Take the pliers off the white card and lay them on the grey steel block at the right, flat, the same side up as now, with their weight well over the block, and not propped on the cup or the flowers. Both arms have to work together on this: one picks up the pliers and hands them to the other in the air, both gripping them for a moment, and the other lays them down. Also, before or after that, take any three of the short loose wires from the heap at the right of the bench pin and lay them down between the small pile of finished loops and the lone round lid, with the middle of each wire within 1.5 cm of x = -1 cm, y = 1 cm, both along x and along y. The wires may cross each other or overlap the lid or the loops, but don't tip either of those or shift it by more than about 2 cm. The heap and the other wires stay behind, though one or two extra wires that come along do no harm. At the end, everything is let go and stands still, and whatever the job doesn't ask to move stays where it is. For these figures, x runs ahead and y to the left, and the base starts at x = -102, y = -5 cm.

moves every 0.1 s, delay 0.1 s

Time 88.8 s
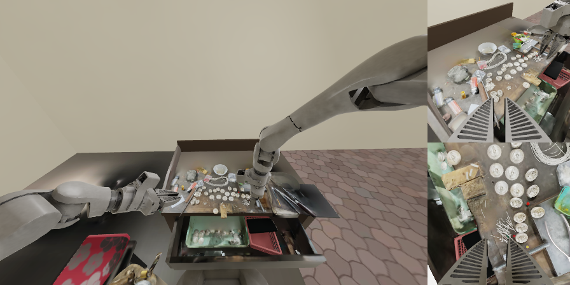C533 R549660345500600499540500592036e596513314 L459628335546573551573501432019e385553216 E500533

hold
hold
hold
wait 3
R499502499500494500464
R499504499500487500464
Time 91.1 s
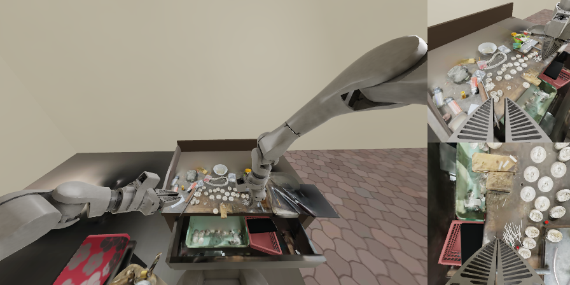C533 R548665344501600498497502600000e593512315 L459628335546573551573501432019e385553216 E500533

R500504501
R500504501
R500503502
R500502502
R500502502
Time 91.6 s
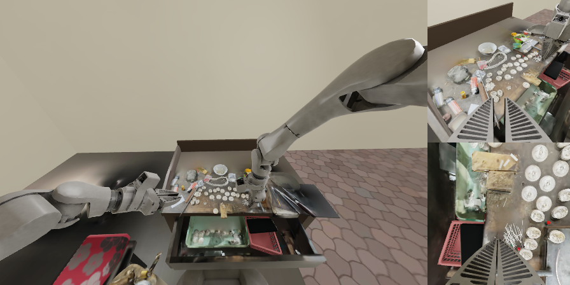C533 R548666343501600498497502600000e592513316 L459628335546573551573501432019e385553216 E500533

R500502502
R500502502
R500502502
R500502502
R500502502
R500502502
R500502502
R500502502
R500502502
R500502502
R500502502
R498502500
R496502497
R497502498
R496502497
R495502495
R495502495
R494502494500494501500
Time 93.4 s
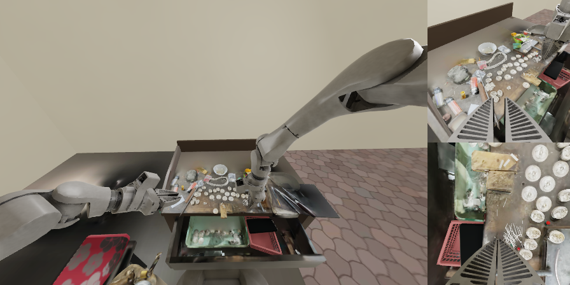C533 R548665343502600500497500600000e592513316 L459628335546573551573501432019e385553216 E500533

R493502494500489501500
R492502493499487501500
R493502493498487501500
R495502494499491501500
R496502494499492501500
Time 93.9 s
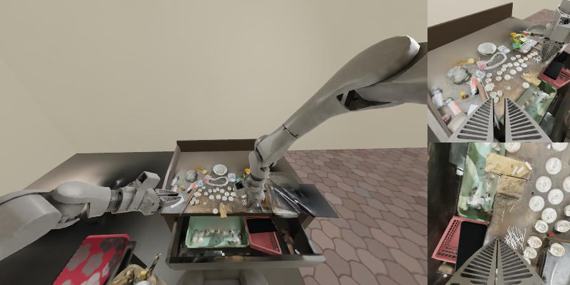C533 R545666343501600500480500598000e590512316 L459628335546573551573501432019e385553216 E500533

R496502494499491500500 B502501505
R498501494499492500500 B502501507
R498501495499491500500 B501501507
R496501497499490500500
R495501497499491500500
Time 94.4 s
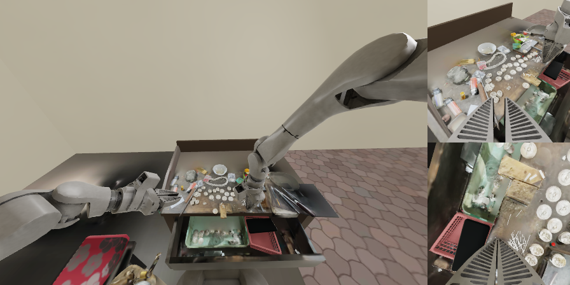C533 R544666341502600500465501593000e588510316 L458628335546573551573501432019e385553216 E500533

R496501498500491501500
R496501498500490501500
R496501497500491501500
R496501497499491500500e502502500
R496501496499490500500e502503500
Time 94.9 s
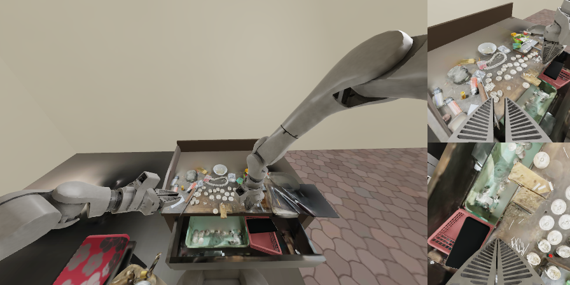C533 R543666341502600500451501587000e587509317 L459628335546573551573501432019e385553216 E500533

R496501497499492501500
R497501498500496501500
R499501498
hold
hold
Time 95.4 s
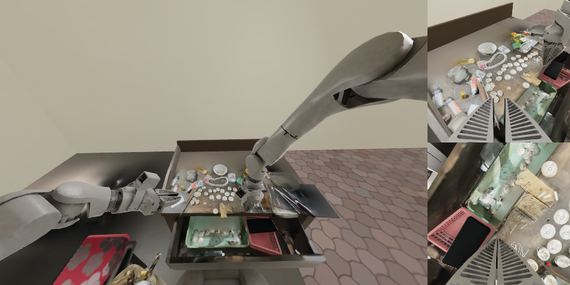C533 R541666340501600500445501583000e587509317 L459628335546573551573501432019e385553216 E500533

hold
R500499500
R499497501
R499497502
R498498503
R497498503
R497498503
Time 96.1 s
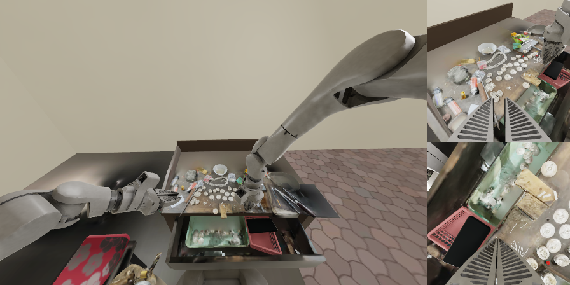C533 R542665340502600500445501583000e587509316 L459628335546573551573501432019e385553216 E500533

R497499503
R497500503
R496500504
R496501503e504506501
R497501502e504507501
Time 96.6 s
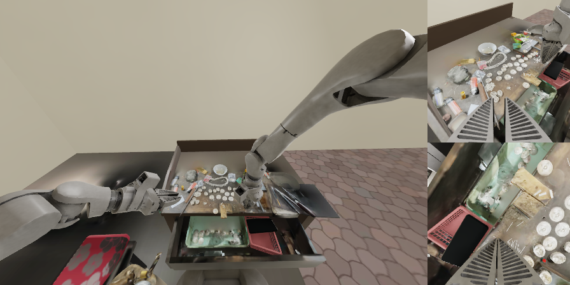C533 R541664342501600500445501583000e587509317 L459628335546573551573501432019e385553216 E500533

R500503501
R500503502
R499503502
R499503502
R499503501
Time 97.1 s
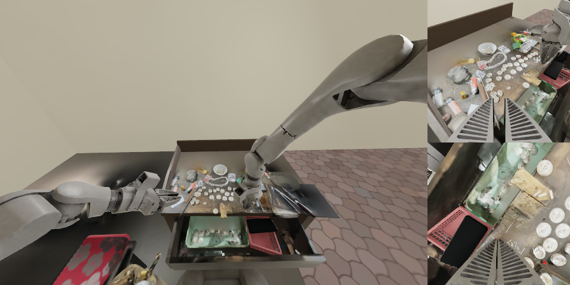C533 R541665342501600500445501584000e588511317 L459628335546573551573501432019e385553216 E500533

R498502501
R498501501
R499501501
R499501501
R498501501
R498501501
R499501501
R499501501
R498501501
R498501501
R499501501
R499501501
R499501501
R498501499
R498501498
R498501498
R498501497
R498501496
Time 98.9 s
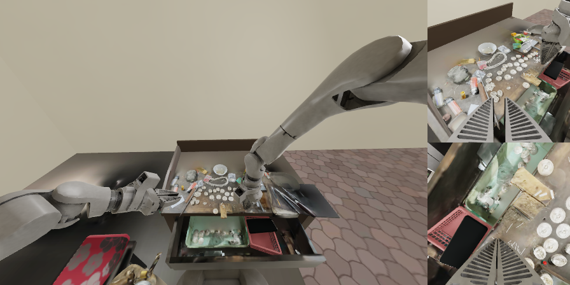C533 R541666342502600500445501584000e588511317 L459628335546573551573501432019e385553216 E500533

R498501495
R498501494
R498501493
R498501493
R498501493
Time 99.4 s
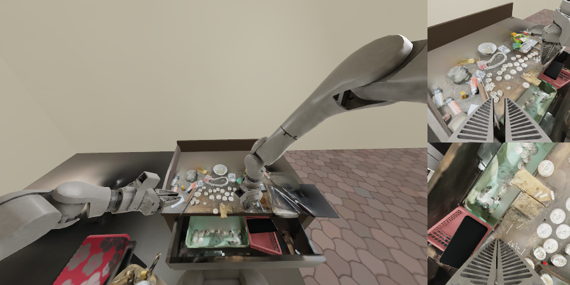C533 R541666341502600501445500583000e588511317 L459628335546573551573501432019e385553216 E500533

R499501492
R499501493
R499501493
R499501493
R499501492
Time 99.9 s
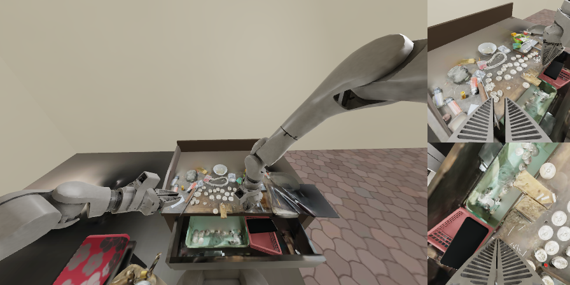C533 R540666340501600501444500583000e588511317 L459628335546573551573501432019e385553216 E500533

R499501493
R499501494
R499501495
R499501495
R499501495
R500501495
R500501495
R499501495
R499501495
R499501496
R500501496
R500501495
R499501495
R499501496
R499501496
R500501496
R500500496
R499500496
R499500496
R500500496
R500497496
R499495496
